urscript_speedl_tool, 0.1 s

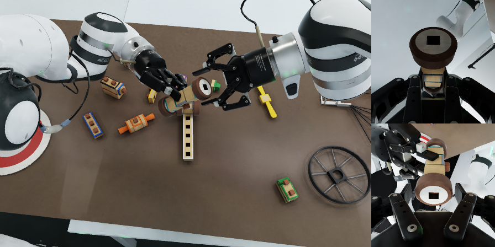R 29 541 397, -90 43 -8, 26 38 -89, 69. L -14 586 409, 61 -12 -78, 67 61 42, 32. Camera 859, -1 87 49, 100 1 0

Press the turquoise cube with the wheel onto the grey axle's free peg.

speedl(in_tool([0.000, 0.000, 0.000, 0.00, 0.00, 0.00]), a=5) # right
rq_move(54) # right
speedl(in_tool([0.000, 0.000, 0.000, 0.00, 0.00, 0.00]), a=5) # left
rq_move(254) # left
